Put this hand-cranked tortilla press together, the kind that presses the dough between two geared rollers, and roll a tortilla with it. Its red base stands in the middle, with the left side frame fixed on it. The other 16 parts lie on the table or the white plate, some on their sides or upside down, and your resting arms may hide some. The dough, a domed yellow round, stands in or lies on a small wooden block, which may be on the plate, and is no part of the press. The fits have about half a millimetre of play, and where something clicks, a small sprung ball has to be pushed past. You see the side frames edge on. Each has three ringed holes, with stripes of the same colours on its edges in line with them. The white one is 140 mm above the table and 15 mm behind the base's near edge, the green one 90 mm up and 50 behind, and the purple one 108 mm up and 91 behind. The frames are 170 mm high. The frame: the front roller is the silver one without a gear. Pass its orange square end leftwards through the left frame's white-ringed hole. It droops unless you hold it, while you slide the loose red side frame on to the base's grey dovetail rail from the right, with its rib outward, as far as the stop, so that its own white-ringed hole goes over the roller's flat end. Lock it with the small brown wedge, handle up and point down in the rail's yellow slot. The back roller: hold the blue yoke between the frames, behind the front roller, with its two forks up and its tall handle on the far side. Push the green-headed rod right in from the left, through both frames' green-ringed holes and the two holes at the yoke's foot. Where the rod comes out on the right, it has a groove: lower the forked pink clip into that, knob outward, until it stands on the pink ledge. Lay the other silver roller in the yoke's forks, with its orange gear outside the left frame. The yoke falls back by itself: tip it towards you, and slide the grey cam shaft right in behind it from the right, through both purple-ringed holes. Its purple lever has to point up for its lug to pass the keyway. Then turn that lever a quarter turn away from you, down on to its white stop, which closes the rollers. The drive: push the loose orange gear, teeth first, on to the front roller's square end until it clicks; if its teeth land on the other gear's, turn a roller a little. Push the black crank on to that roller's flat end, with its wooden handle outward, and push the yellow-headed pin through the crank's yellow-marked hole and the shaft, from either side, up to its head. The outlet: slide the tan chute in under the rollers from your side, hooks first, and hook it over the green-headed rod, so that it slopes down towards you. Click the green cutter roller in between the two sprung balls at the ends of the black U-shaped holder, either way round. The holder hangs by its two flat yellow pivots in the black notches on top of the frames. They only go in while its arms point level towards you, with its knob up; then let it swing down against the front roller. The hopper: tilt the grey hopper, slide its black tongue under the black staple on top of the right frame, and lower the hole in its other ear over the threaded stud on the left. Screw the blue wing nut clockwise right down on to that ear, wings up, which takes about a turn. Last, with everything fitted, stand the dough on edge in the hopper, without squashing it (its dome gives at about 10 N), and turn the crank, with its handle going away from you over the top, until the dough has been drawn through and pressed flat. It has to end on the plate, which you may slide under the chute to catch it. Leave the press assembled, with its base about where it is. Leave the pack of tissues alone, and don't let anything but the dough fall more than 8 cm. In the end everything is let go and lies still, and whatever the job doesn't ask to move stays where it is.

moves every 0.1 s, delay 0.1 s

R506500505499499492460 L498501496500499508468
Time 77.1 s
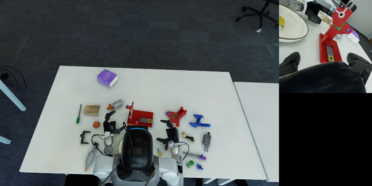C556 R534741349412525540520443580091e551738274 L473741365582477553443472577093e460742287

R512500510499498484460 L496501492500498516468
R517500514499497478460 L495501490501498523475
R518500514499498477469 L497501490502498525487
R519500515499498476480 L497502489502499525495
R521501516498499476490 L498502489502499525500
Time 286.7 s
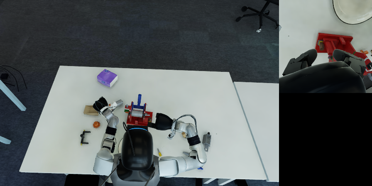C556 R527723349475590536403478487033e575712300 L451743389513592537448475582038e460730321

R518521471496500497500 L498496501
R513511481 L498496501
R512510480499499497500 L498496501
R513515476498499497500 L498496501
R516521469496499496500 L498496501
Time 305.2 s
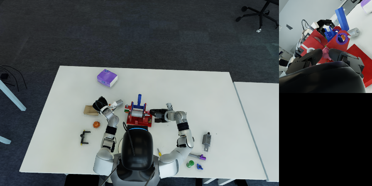C556 R521732373401500514510574567011e563714320 L450742389510592537448474581038e460730321

R498495503
R497494502
R497493502
R497493502503499501493
R497493502503499501493
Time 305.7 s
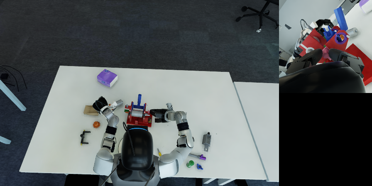C556 R521733373401501515511573567011e563714320 L450742389510592537448474581038e460730321

R497493502502499501493
R497493502
R497494502
R497493502503499501493
R497493503503499501493
R497493503503499501493
R498494503
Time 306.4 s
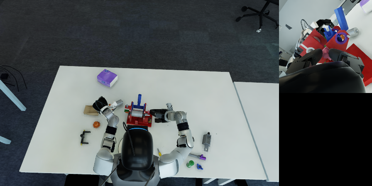C556 R521733373401500515510574567011e563714320 L450742389510592537448474581038e460730321

R498494503
R498494503
R498494503
R498495503
R498494503
R498494503
R498494503
R498494503
R498494503
R499496502
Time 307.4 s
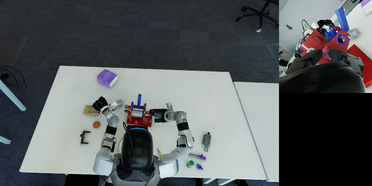C556 R521732373401500514510573568011e563714320 L450742389510592537448474581038e460730321

R499497501
R499498501
R499498501
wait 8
R498501500
R496502500499501500493
R495502501499502500493
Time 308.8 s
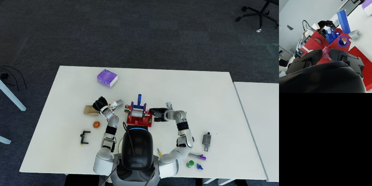C556 R520731374401500514510572569011e562714321 L450742389510592537448474581038e460730321

R494501500498503501493
R494502500
R495503499
R497504499
R498505499
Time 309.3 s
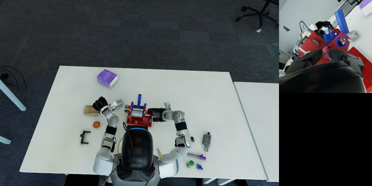C556 R518732374401500517512573568011e561715321 L450742389510592537448474581038e460730321

R499505498
R500507498
R501508498
R500507499
R500507499
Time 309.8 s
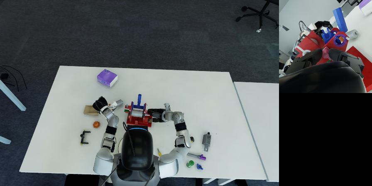C556 R518734374401499517511573568011e561716321 L450742389510592537448474581038e460730321

R500508499
R500509499
R500509499
R500509499
R499510498
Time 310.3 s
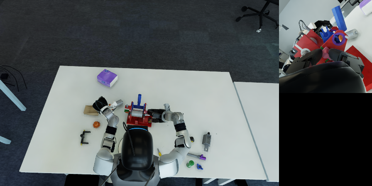C556 R518735374401498516510573568011e561716321 L450742389510592537448474581038e460730321

R500509498
R500509498
R500508498
R500507499
R501504499
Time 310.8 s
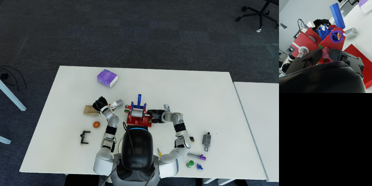C556 R517737374401499517511573568011e561717320 L450742389510592537448474581038e460730321

R500503499
R500502499
R500503499
R501503499
R501503499
R500502499
R501503499
R501503499
R501503499
R500502499
hold
R501501499
R501501499499500499528
R501502499499500499528
R501502499500500499521
R501501500500500500514
R501501500500500500510
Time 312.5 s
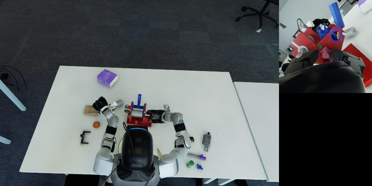C556 R517737374401499517510573568026e561717320 L450742389510592537448474581038e460730321

R500501499499500500507
R501502499499500499506
R501502499500500499506
R501502499500500499505
R500501499500500499505
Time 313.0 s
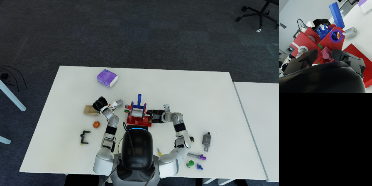C556 R518737374401499517511573568028e561717320 L450742389510592537448474581039e460730321

R500501499500500500505
R501501499500500500505
R500501499500500500505
R500501499499500500505
R501502499499500499505
R501502499499500499505
R501502499
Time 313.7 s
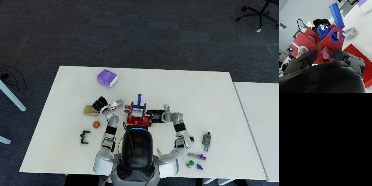C556 R518737374401499517511573567028e561717320 L450742389510592537448474581039e460730321

hold
R507501499
R514501498
R527501495
R536503494
R534501488505503500500
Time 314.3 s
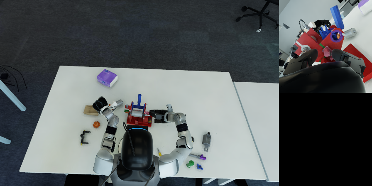C556 R525736373401499517510573568028e564716316 L450742389510592537448474581039e460730321

R528498485512506501500
R520484476519507498500
R514470472522506496500
R513465468521504492500
R514469468518502489500
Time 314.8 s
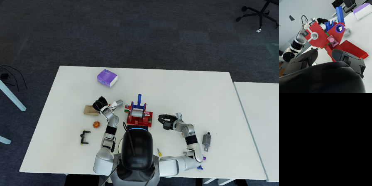C556 R537733360404503526523555580029e574715298 L450742389510592537448474581039e460730321

R511473477515501491500
R514479477512499489500
R520481475511499487500
R520484479510499487500
R523485482511498486500
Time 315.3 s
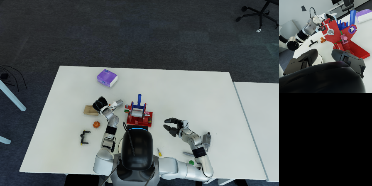C556 R543726349404513527530541586029e578709284 L450742389510592537448474581039e460730321

R527487480510497484500
R526491482508498484500
R528492483507498484500
R532497481506497483500
R532500483505498484500
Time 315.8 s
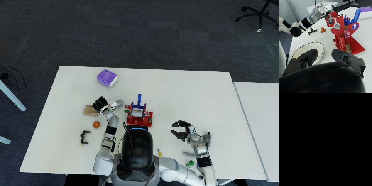C556 R553723340407528524531526591029e577706273 L450742389510592537448474581039e460730321

R533499484505497482500
R536502482503497482500
R535504483502498483500
R537506483502498483500
R538508482501497482500
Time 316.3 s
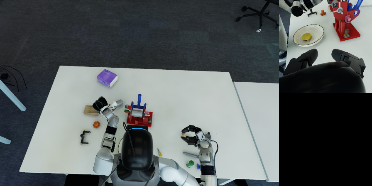C556 R567724332415549520529513595029e574704264 L450742389510592537448474581039e460730321

R536510481499498483500
R537511481498498482500
R537513480497497482500
R536513481497498483500
R536515479495498483500
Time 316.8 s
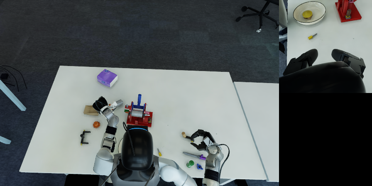C556 R581728325428568516527506596029e572703261 L450742389510592537448474581039e460730321

R536518478494498483500
R532517480494499484500
R532518479493499483500
R530519480492499483500
R527517482493500485500
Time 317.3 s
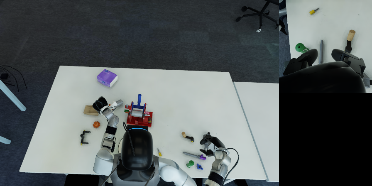C556 R592734319443582510525506597029e572703261 L450742389510592537448474581039e460730321

R522516484493500486500
R519513486493501487500
R517513487492501488500
R514511488493501490500
R511508490495501493500
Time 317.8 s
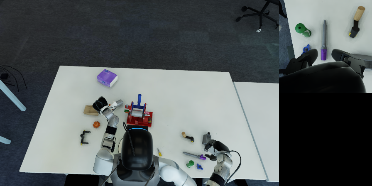C556 R599740315458591503526509596029e572703261 L450742389510592537448474581039e460730321

R508507491495502493500
R507507491494502492500
R507508492493502491500
R507509492493502491500
R507509491493503491500
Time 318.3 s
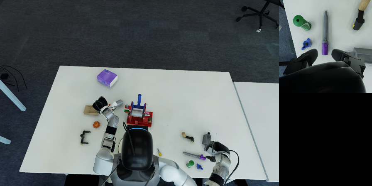C556 R601742314467594498527512595029e572703260 L450742389510592537448474581039e460730321

R505506492494502493500
R504504493496502495500
R504502493497501497500
R504501493497501498500
R504501493497501499500
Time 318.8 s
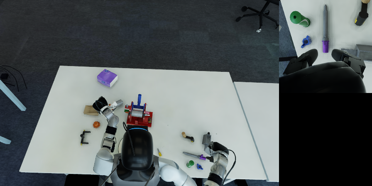C556 R601744314471596495528513595029e572703260 L450742389510592537448474581039e460730321

R504501493497502499500
R504501493497502499500
R504501494498502499500
R504501494
R503501494
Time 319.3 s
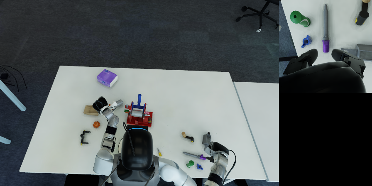C556 R601744313471596495529513595029e572703260 L450742389510592537448474581039e460730321

R504500494498501499500
R504500494498501499500
R504500494498501499500
R504500494498502498500
R504500494497502498500
R504500494498502498500 L501511501
R504500494498501499500 L502521502
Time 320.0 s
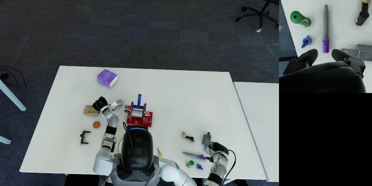C556 R601744313471596495529513595029e572703260 L450742389510592537448472581039e460730321

R504500494 L502520501
R504500494498501499500 L501520501
R504500495498502498500 L500518502
R504500495498502498500 L502520502
R504500495498502498500 L501516502
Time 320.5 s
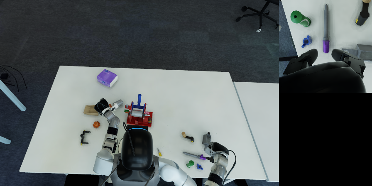C556 R601744313471596495529513595029e572703260 L451750390510592537448473581039e462731321

R504500494498501499500 L502512502
R504500494498501499500 L502510503
R504500494498501499500 L502508502
R504500494498502498500 L502509502
R504500495498502498500 L502509502
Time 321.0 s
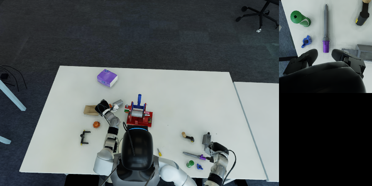C556 R601744313471596495528513595029e572703260 L451754391509593537448473581039e463731321

R504500495498502499500 L503509502
R504500494497501499500 L502506502
R504500494497501499500 L502503501
R504500494497501498500 L502501501
R504500494498501498500
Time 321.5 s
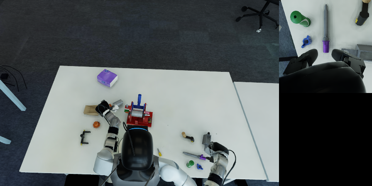C556 R601744313471596495529513595029e572703260 L451757391510593537448473581039e464730321

R504500494
R504500494 L502500500
R504500494498501499500 L502500500
R504500494498502499500
R504500494498502498500
R504500494498502498500
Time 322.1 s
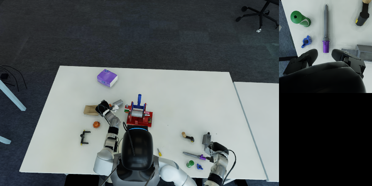C556 R601744313471596495529513595029e572703260 L451757391510593537448473581039e464730321

R504500494498501499500
R505500494498502499500
R505500494497502499500
R504500494498502498500
R504500494498501498500
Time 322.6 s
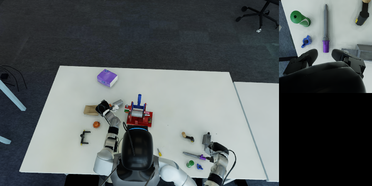C556 R601744313471596495529513595029e572703260 L452757391510592537448473581039e464730321

R503500494
R504500494498501498500
R504500494497502498500 L500500500500499500460
R504500494497502499500 L500500500500499500460
R504500494498501499500 L500500500500499500471
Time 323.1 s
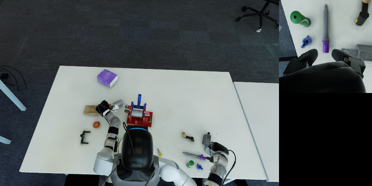C556 R601744313471596495529513595029e572703260 L452757391511592537448474581018e464730321

R504500494 L499500500500500501486
R504500494 L499500500500500501486
R504500495498502498500 L499500500500500500486
R504500495498502498500 L499495500
R504500495498502498500 L499489500
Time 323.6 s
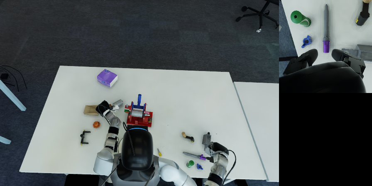C556 R601744313471596495529513595029e572703260 L452757391511593536448474581018e464730321

R504500494 L498479500
R504500494 L497471501501500503490
R504500494 L498466501501499503490
R504500494 L499462502
R504500494 L499472502
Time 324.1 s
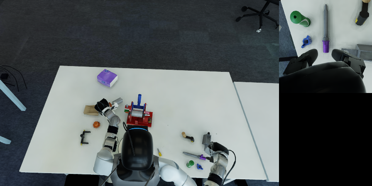C556 R601744313472596495529514595029e572703260 L452747391512593535447476582018e462729322

R503500496 L499485501
R502499498 L499494501
L498494501
L498495501
L498495502
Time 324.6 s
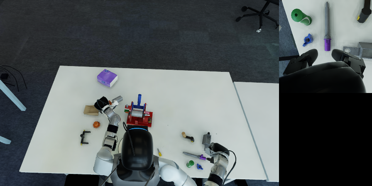C556 R602744312473596494530514594029e572702260 L452744391512593535447476582018e461729323

L497495502
L497495502
L497495502
L497496502
L497495502
L498496501
L498497501
L498497501
L499497501
L499497501
L498497501
L499497501
L499497501
L498497501
L498497501
L499497501
L499497501
L499497501
L499497501
L499497501
L499497501
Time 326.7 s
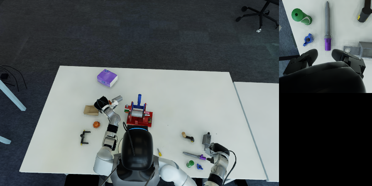C556 R602744312473596494530515594029e572702259 L452744391511593536447475581018e461728323

L499498501
hold
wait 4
L506493499504507500490
L513485499508513501490
L519476499511518501490
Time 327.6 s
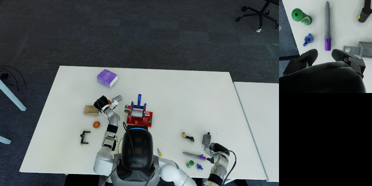C556 R602744312473596494530515594029e572702259 L452741391511591540452470582018e460729322

L522471499511519500490
L520469497511519500490
L521467497511520500490
L521468497511519500490
L523469497511519500490
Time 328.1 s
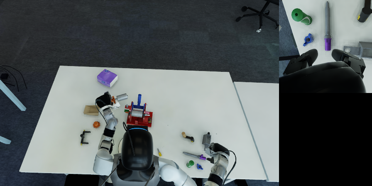C556 R602744312473596494530515594029e572702259 L460727391521583551477453585018e456731320

L524472498511518501490
L526475498511518501490
L529480500511518502490
L532482501512518502490
L522490500508512501490
